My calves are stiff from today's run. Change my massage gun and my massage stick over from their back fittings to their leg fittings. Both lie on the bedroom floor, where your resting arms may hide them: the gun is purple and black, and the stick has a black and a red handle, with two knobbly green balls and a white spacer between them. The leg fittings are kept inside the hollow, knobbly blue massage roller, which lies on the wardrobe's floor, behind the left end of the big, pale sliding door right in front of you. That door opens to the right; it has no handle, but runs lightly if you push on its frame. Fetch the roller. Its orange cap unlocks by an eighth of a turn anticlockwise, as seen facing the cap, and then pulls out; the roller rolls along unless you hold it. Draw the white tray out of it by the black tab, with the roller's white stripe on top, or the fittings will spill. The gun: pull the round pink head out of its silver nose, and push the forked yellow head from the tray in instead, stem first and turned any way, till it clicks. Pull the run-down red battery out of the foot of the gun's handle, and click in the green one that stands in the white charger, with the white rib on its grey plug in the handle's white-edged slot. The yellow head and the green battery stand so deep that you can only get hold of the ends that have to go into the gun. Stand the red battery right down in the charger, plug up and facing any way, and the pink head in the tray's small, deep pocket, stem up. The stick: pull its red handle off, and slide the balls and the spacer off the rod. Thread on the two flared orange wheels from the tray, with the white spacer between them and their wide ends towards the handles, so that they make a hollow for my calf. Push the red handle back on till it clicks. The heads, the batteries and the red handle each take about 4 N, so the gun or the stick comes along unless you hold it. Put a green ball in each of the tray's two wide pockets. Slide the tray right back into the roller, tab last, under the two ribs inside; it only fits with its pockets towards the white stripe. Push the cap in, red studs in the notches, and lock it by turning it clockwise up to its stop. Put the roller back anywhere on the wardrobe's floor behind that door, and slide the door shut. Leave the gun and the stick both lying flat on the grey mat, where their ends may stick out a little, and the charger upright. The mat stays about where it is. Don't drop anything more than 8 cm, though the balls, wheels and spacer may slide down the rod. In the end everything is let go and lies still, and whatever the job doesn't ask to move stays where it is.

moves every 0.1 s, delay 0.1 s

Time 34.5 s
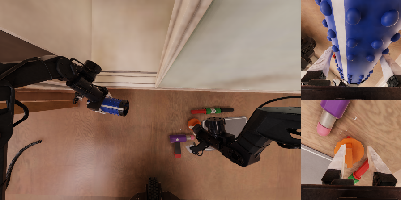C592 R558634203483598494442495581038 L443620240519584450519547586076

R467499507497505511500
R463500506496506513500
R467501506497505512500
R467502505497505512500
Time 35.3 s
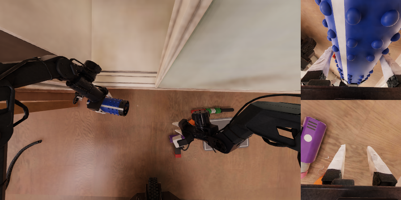C592 R532634207451587489458488590038 L443620240519584450519547586076

R470504501496504511500
R469504501496504512500
R465504501494506514500
R471504500496504511500
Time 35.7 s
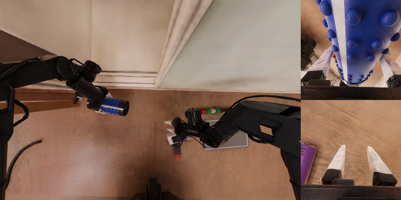C592 R520635209436576489468487594038 L443620240519584450519547586076

R473504499496503510500 L497503485499496504490
R471504500494505512500 L494507471498493507490
R471504501495505511500 L493504464496494507490
R472505500496504511500 L496505465497494505490
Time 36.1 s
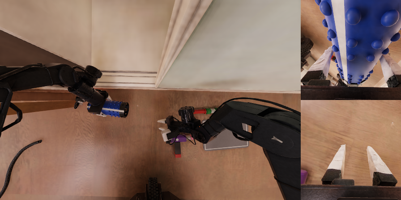C592 R509636210424565489476489596038 L441623234517585451512548587076

R469504501495505513500 L499508468500492504490
R473504501495504512500 L500508470499493503490
R472504501496504512500 L505511468498495502490
R469504502495505513500 L510516470500495501490
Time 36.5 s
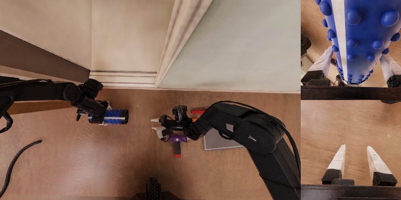C592 R499637211414551490484493598038 L441626223517586451500549587076

R472503501496504511500 L511516473500496499490
R473504499497503510500 L509518474
R474504501497503510500 L508520479
R475503501498503509500 L509520482499499500490
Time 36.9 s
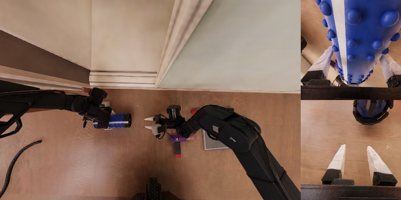C592 R489638212407537492491497599038 L444633216520586454496548588076

R483503499498501506500 L507514484
R486502498499500504500 L504511487
R487502499499501502500 L503510491
R487501498499501502500 L503510494
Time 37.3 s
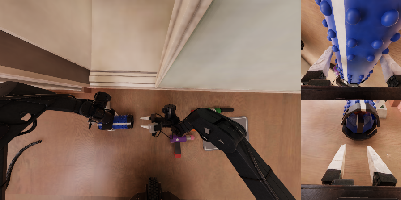C592 R483639213405530494493498600038 L446638212521586454496548588076

R489501498 L503509496
R491501499499500502500 L502508496
R492500500 L502507496
R492500499 L502506496
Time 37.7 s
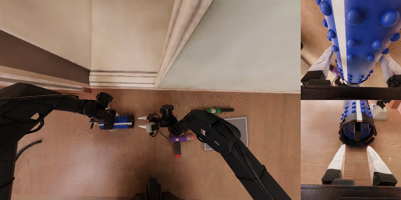C592 R479639213404528495494498600038 L446641212520586453496548587076

R492500498499500502500 L502506496
R492500498 L502505496
R495501498 L502504496
R497500498 L501503497
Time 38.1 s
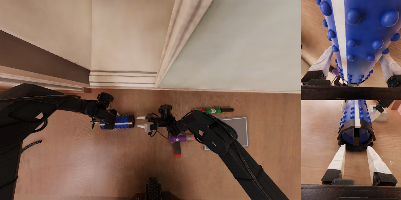C592 R477640213404526495494499600038 L447642212520586453496548587076

R498499499 L501502497
R498499499 L501502498
R498499499 L501502497
R498499499 L501502497
L501502498
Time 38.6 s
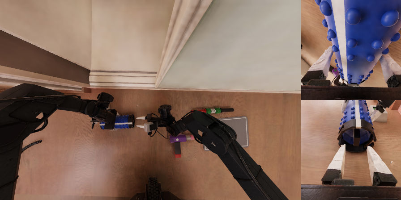C592 R477640213404526495494499600038 L447642212520586453496549587076

L501501499
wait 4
R492502500502501501500
R484505501503503501500
R478506499503502501500
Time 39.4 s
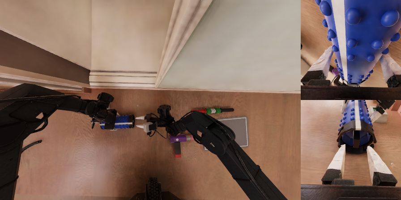C592 R475640213403525496495498600038 L447642212520586453496549587076

R477506497
R478507498
R479507499
R487505499500501500463
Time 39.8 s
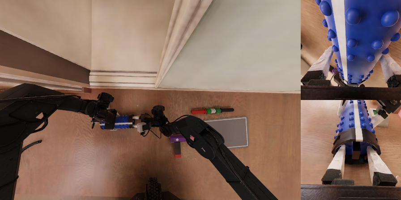C592 R466642213403525498496496600038 L447642212520586453496549587076

R495502498500501500463
R500501499501500500477
R501501500501500500488
R501501501500500500488
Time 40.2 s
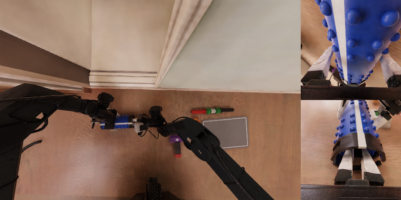C592 R464642212403524498497497600013 L447642212520586453496549587076

R501502500500500499488
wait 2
R513501501
R524501501
R536501503
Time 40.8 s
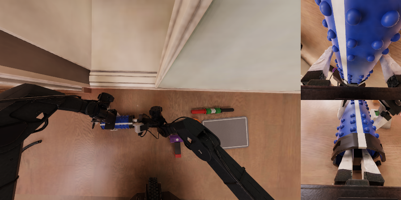C592 R465642212403524498497496600013 L447642211521586453496549587076

R542501504 L497501501
R531501504 L498500502
R530501505 L498500501
R534500506 L498500501
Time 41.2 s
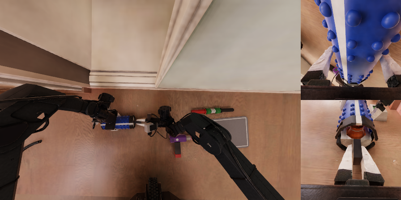C592 R477642212403524497497496600013 L448642211521585453496549587076

R535501505 L498500501
R537501504 L498500502
R538500505 L498500502
R536501504
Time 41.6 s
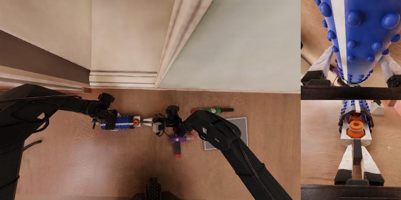C592 R489643213403524497496496600013 L448642211521585453496549587076

R535501505
R534500504
R530500504
R526499504
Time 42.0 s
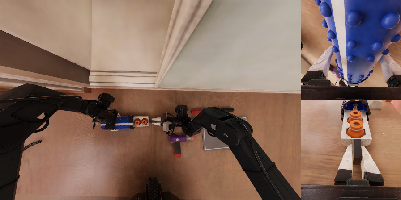C592 R500643213403525497496497600013 L448642211521585453496549587076

R521498504
R520498504
R516498504
R512498503499501500490
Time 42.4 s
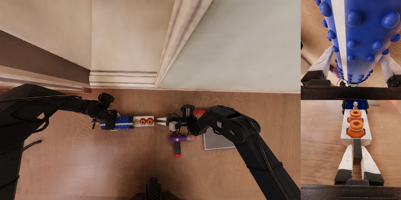C592 R510644214403526497497497600013 L448642211521585453496549587076

R509496503
R505495502
R505495503499500502490
R505495503
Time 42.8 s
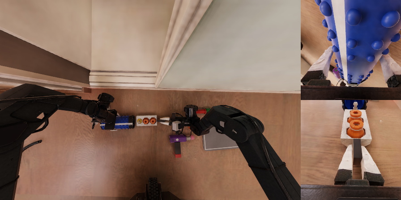C592 R514645214404527498498499600013 L447642211521586453496549587076

R506495503
R505494502
R503494502499499502490
R500495502
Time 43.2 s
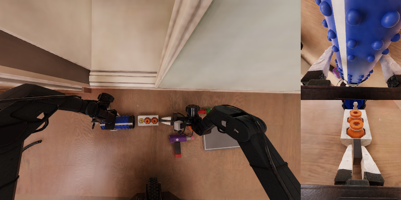C592 R516645214404528498498500600013 L447642211521586453496549587076

R499494503
R498494503
R498494503
R498495504
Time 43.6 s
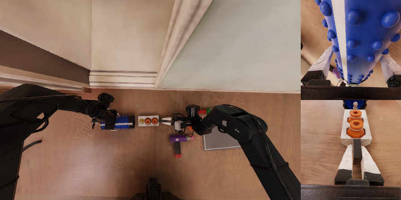C592 R517645213404527497497501600013 L447642211521586453496549587076

R498496503
R499497501
R499498501
hold
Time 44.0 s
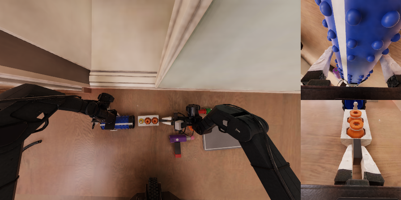C592 R517644214403526497497501600013 L447642211521586453496549587076

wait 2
R498504500500501499490 L492490493501503500490
R496508500500501498490 L484480485501506500490
R497508499 L485481485499505500490
R499504498499500499524 L482484481497505500490
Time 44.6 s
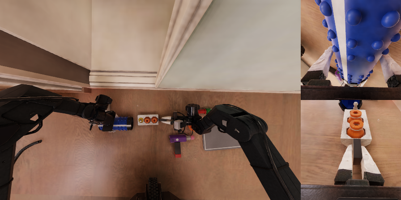C592 R516645215404527498498499600013 L444640209518587454499547588076

R500503498499500499524 L477489477498508499490
R501504499499501498520 L474489471497508500490
R502505499 L472491469496508500490
R503505498 L472493470497509500490
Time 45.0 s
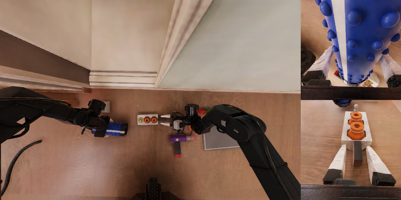C592 R515644215403526498498500600036 L435638202513587453509546588076

R503503499 L470493468497509500490
R502502500 L480493474497506500490
R507492501 L480493474496506500490
R512482501498501499500 L477495472497508499490
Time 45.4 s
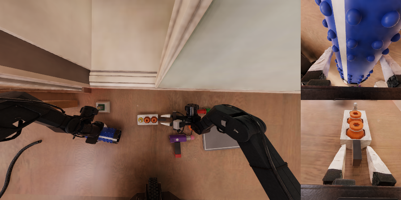C592 R515645215404527498498500600036 L426637195507587452517547587076

R516476503498502499500 L471494466496509500490
R511481507 L480494471496505501490
R515487507498503499517 L481494470496505501490
R521490507494504498516 L477495469496508500490
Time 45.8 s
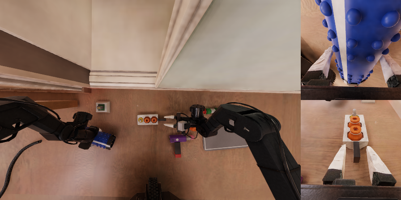C592 R520638215404528499500503600039 L417637188501588452528546584076

R527490508494505497510 L470493464495509501490
R519493507497503498500 L480493471496505500490
R521496508495504498500 L481493469495505500490
R527499509491507498500 L477494468496507500490
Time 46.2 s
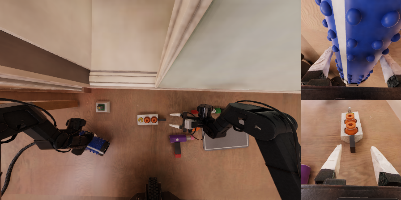C592 R528635217405531502506511599052 L408636181495588452537546581076

R534500511490508496500 L471494464496508501490
R524501507495505497500 L481493468495504501490
R524499508494506497500 L484498469494504500490
R530498508490508497500 L481504471496506499490
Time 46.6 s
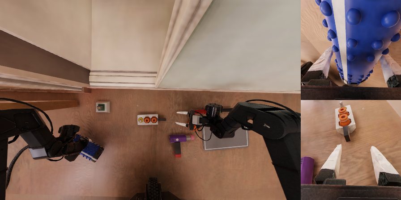C592 R538636220406535507515522596052 L399636173489587453545547576076

R531499509491507497500 L481505473497505500490
R533499510490508496500 L488508472495502500490
R534498510488510496500 L494514475494501499490
R527498508491508497500 L495513482496501500490
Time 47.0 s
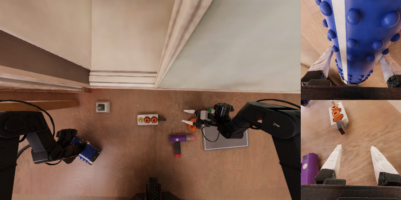C592 R549635223409540511527536589052 L392641168486588454551547572076

R529497507491508496500 L497506488497500500525
R532496507487510497500 L501501491497499499525
R500500500500500500500 L500500500500500500522
R500500500500500500500 L500500500500500500505
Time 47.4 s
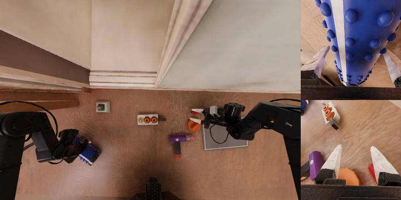C592 R559635226412545515538546580052 L391643166484587453551548571097

R495498499496501502500 L501498499
R507500501498502499500 L502498497
R503500500 L502498496
L502498497
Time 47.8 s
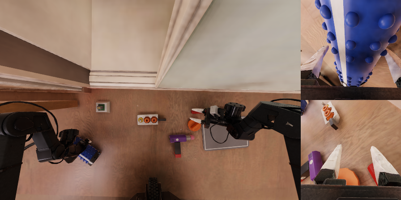C592 R559635226412545515538547580052 L391643166483587453551548571099

L502498496
L502498497
R513500502494505499500 L504486505
R526499505488510497500 L506473513
R523500505492507496500 L504477514
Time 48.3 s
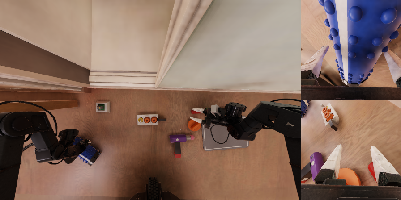C592 R561635226413546516541552575052 L391640166484586452551549571099

R522499504492507496500 L504476518
R524498506489510497500 L505472519
R521499504492508497500 L504477513
R522499504492508497500 L501490512
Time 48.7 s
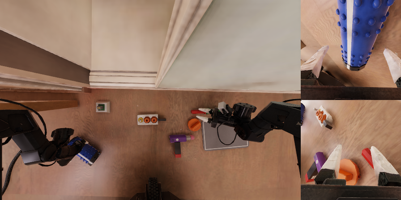C592 R570635227417552519552560561052 L393631171484586451551549570099

R522498505489511498500 L500497505
R528497506487513497500
R529497505487513496500 L501498498
R526497504487513496500
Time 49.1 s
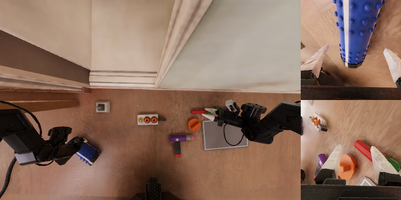C592 R579634229422558523562567541052 L393630174484587453551548571099

R525497504487513497500
R525497503487513497500
R525497503487513497500
R523496503487514497500
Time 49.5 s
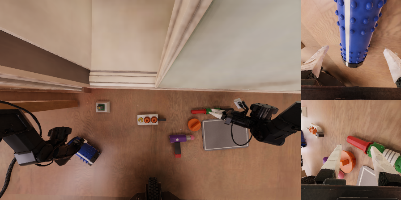C592 R588633229428565524569570515052 L393629173484587453551548571099

R522496503487514497500
R522497503488514497500
R522497503488514497500
R521498502488515497500
